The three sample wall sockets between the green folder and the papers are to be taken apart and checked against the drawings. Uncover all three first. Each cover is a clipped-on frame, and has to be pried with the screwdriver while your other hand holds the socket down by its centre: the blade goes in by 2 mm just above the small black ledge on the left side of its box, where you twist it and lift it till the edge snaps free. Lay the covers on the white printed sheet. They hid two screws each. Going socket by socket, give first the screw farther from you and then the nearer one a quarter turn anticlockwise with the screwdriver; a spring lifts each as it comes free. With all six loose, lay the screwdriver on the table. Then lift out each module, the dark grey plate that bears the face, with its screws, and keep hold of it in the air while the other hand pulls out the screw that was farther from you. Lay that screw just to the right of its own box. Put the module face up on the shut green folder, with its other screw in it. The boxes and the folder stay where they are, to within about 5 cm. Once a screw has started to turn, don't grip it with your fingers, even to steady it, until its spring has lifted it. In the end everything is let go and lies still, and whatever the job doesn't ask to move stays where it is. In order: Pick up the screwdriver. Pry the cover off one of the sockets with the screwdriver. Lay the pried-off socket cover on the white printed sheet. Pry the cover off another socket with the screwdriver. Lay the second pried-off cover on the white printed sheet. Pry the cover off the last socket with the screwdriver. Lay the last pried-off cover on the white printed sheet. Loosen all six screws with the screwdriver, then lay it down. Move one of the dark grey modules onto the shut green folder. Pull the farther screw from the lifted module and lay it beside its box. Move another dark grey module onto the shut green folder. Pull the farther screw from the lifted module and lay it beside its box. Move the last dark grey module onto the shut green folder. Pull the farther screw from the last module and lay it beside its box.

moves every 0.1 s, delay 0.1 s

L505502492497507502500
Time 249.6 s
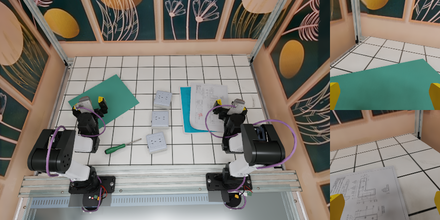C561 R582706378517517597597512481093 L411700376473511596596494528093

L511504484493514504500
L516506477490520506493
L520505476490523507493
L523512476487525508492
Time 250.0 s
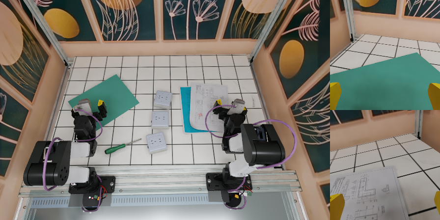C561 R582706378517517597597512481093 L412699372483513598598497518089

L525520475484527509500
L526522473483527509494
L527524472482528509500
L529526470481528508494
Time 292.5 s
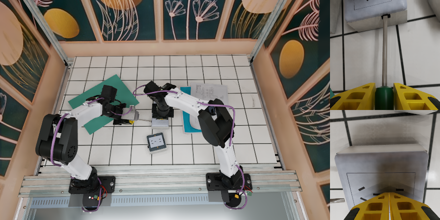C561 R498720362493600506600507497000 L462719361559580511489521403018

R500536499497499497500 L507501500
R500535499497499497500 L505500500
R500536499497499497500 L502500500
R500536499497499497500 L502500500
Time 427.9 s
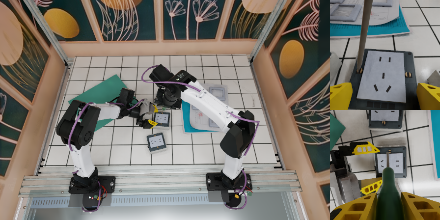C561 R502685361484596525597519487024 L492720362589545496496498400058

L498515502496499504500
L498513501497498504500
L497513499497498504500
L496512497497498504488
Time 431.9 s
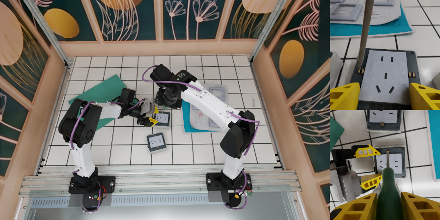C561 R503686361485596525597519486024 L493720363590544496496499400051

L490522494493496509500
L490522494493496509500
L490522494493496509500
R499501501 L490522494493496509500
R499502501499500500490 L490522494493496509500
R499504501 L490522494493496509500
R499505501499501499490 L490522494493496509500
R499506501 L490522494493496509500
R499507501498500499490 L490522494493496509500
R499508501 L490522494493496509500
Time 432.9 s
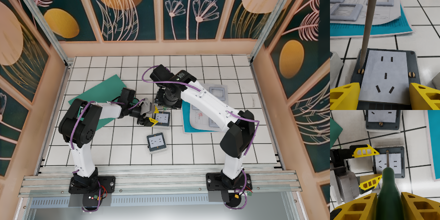C561 R503686361486596525597518486024 L493720363590544496496499400051

R498509501498500498490 L490522494493496509500
R498508501 L490522494493496509500
R499506500 L490522494493496509500
R498506501 L490522494493496509500
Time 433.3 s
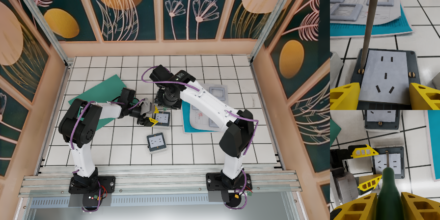C561 R503687362486596524598517486024 L493720363590544496496499400051

R498506501 L490522494493496509500
R498506501 L490522494493496509500
R498506501 L490522494493496509500
R498506501 L490522494493496509500
R499506501 L490522494493496509500
R503510497497500497490 L490522494493496509500
R507514494495500495490 L490522494493496509500
R506513495496493494490 L490522494493496509500
R505513496497485493490 L490522494493496509500
R505512497497479492490 L490522494493496509500
R504512497497475492490 L490522494493496509500
R503512497497473493490 L490522494493496509500
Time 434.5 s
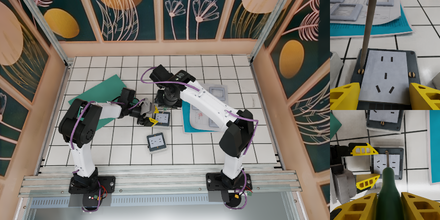C561 R503687362486596524599515497024 L493720363590544496496499400051

R503512497497472493490 L490522494493496509500
R503512497497471493490 L490522494493496509500
R503512497497471493490 L490522494493496509500
R503512497497471493490 L490522494493496509500
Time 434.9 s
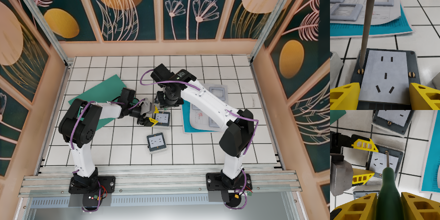C561 R504687362485596523597510522024 L493720363590544496496499400051

R504512496497471493490 L490522494493496509500
R503512496497471493490 L490522494493496509500
R503512495497471493490 L490522494493496509500
R503512494497470494490 L490522494493496509500
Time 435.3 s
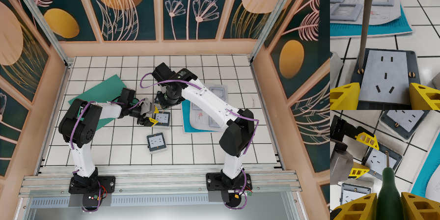C561 R504687362484596522589504546024 L493720363590544496496499400051

R502512494497470494490 L490522494493496509500
R503512493497470494490 L490522494493496509500
R502512492497470494490 L490522494493496509500
R503513491496470495490 L490522494493496509500
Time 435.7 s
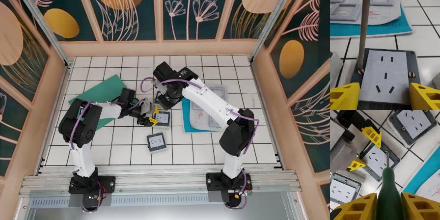C561 R505687363483596521572498569024 L493720363590544496496499400051

R503513490496470495490 L490522494493496509500
R503513490495470495490 L490522494493496509500
R504513488495470495490 L490522494493496509500
R504514487495470494490 L490522494493496509500
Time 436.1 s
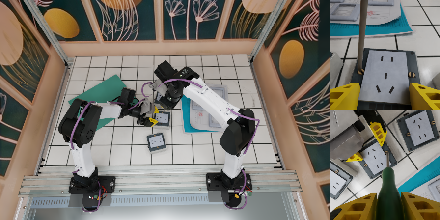C561 R505687363481596519555494583024 L493720363590544496496499400051

R504514485495470493490 L490522494493496509500
R504515483495470493490 L490522494493496509500
R505515482495470492490 L490522494493496509500
R506516481494470492490 L490522494493496509500
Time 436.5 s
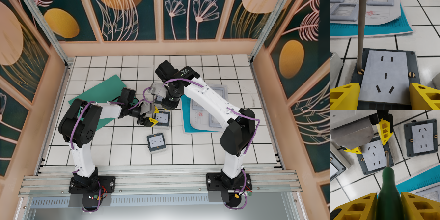C561 R506687363481596519532488594024 L493720363590544496496499400051

R507516480494470491490 L490522494493496509500
R507516480493477492490 L490522494493496509500
R507516480491484494490 L490522494493496509500
R506513484492494496490 L490522494493496509500
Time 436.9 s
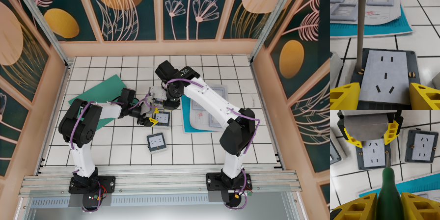C561 R506687363481596519510483598024 L493720363590544496496499400051

R505511488493501497490 L490522494493496509500
R505508492494506499490 L490522494493496509500
R504505496495509500490 L490522494493496509500
R502500497497508502490 L490522493493496509500
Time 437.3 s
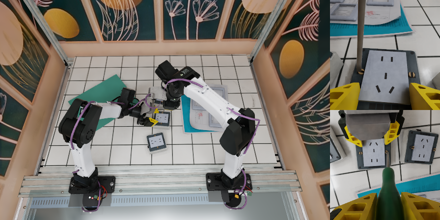C561 R506687363481596519509483598024 L493720363590544496496499400051

R501494498499506503490 L490522494493496509500
R501489497501503504490 L490522494493496509500
R502484496502502505490 L490522494493496509500
R503480495503502505490 L490522494493496509500
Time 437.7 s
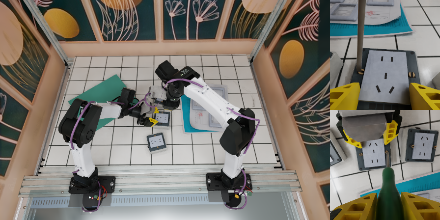C561 R506687363481596519514484598024 L493720363590544496496499400051

R504475494504501506490 L490522494493496509500
R504476494504501506490 L490522494493496509500
R503476494504501506490 L490522494493496509500
R503478494503501506490 L490522494493496509500
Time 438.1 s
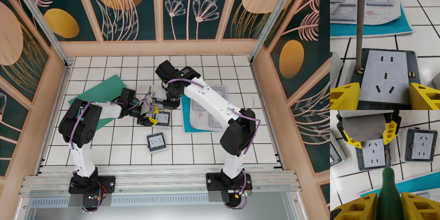C561 R506686363480596519514483598024 L493720363590544496496499400051

R503480494503501505490 L490522494493496509500
R503481494503501505490 L490522494493496509500
R503481494503501505490 L490522494493496509500
R503483495502501505490 L490522494493496509500
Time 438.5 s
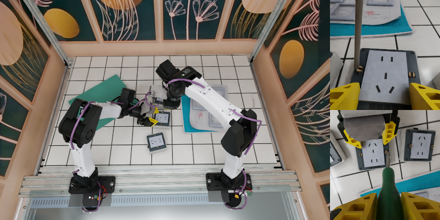C561 R506685363479596521515482597024 L493720363590544496496499400051

R501489496501500503490 L490522494493496509500
R500497498 L490522494493496509500
R499502498 L490522494493496509500
R498503499 L490522494493496509500
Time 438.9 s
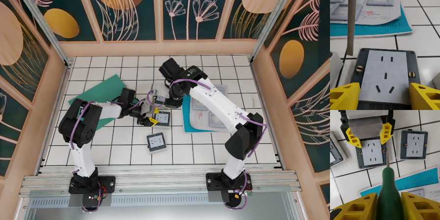C561 R508681362477594524516480597024 L493720363590544496496499400051

R498502499 L490522494493496509500
R498502500 L490522494493496509500
R498502500 L490522494493496509500
R498502500 L490522494493496509500
R498502500 L490522494493496509500
R498502500 L490522494493496509500
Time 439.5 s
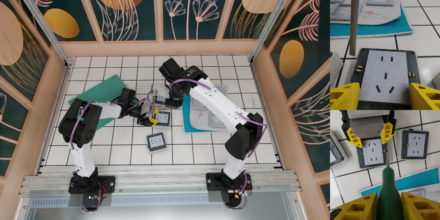C561 R508681362477594523516481597024 L493720363590544496496499400051

R498502500 L490522494493496509500
R499502501 L490522494493496509500
R499502501 L490522494493496509500
R499502501 L490521494493496509500
R499502501 L490522494493496509500
R499502501 L490522494493496509500
L490522494493496509500
L490522494493496509500
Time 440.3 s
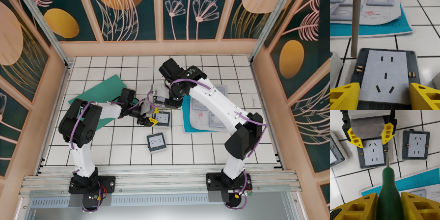C561 R507681362477595522516481597024 L493720363590544496496499400051

L490522494493496509500
L490522494493496509500
L490522494493496509500
R499499500495521506490 L490522494493496509500
R499499500489542511490 L490522494493496509500
R499499500485560515490 L490522494493496509500
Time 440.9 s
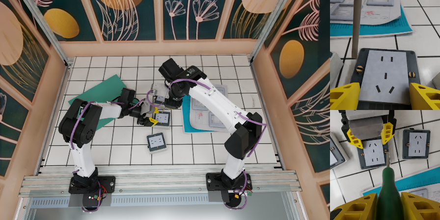C561 R507681362477595522529485594024 L493720363590544496496499400051

R500499500482569518490 L490522494493496509500
R500499501481574519490 L490522494493496509500
R500499501480576519490 L490522494493496509500
R500499501480577519490 L490522494493496509500
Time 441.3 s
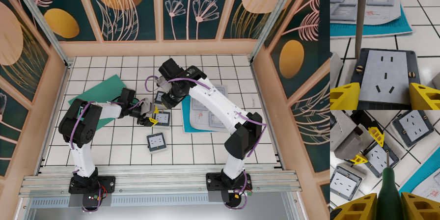C561 R507681362476595522577504564024 L493720363590544496496499400051

R500499501480578519490 L490522494493496509500
R503497490486558511490 L490522494493496509500
R504495482491538503490 L490522494493496509500
R506494476495521498490 L490522493493496509500
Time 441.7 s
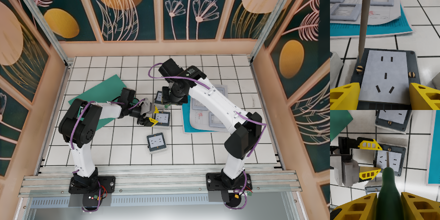C561 R506682361476595521597523503024 L493720363590544496496499400051

R507492475497512495490 L490522494493496509500
R510490479500508494490 L490522494493496509500
R512488487502506495490 L490522494493496509500
R510489491504505496490 L490522494493496509500
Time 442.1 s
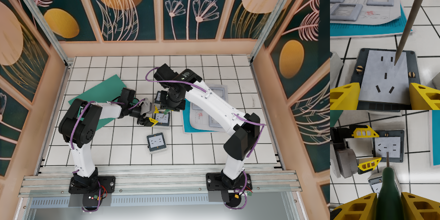C561 R505683354481597516597520491024 L493720363590544496496499400051

R508490493505504497490 L490522494493496509500
R506492493505503498490 L490522494493496509500
R506492494505503498490 L490522494493496509500
R506494495505502498490 L490522494493496509500
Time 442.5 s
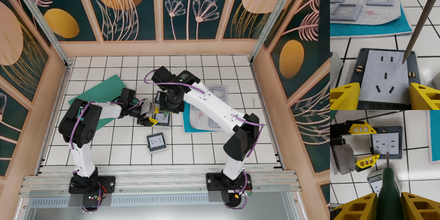C561 R504683352483597515598519489024 L493720363590544496496499400051

R506495496505502498490 L490522494493496509500
R505497496505502499490 L490522494493496509500
R506495497505502499490 L490522494493496509500
R506492499506502499490 L490522494493496509500
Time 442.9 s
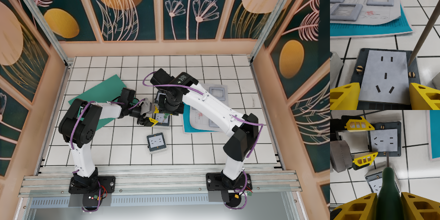C561 R504685351485598514598517488024 L493720363590544496496499400051

R505489501507502500490 L490522494493496509500
R505489501507502500490 L490522494493496509500
R505489501506502501490 L490522494493496509500
R505489501506502501490 L490522494493496509500
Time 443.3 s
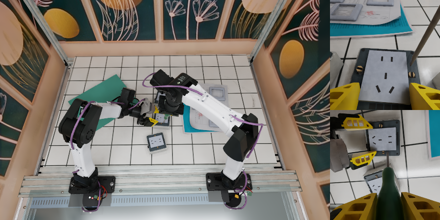C561 R505685350486598514598516488024 L493720363590544496496499400051

R504490501506501501490 L490522494493496509500
R502494502504501500490 L490522494493496509500
R500499502 L490522494493496509500
R499502502 L490522494493496509500
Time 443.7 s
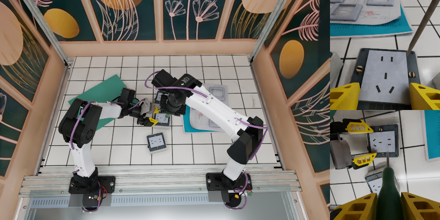C561 R506682350485597519598517488024 L493720363590544496496499400051

R499502502 L490522494493496509500
R499502501 L490522494493496509500
R499502501 L490522494493496509500
R499502501 L490522493493496509500
R499502501 L490522494493496509500
R499502501 L490522494493496509500
R499502501 L490522494493496509500
R499502500 L490522494493496509500
R499502501 L490522494493496509500
R499502501 L490522494493496509500
L490522494493496509500
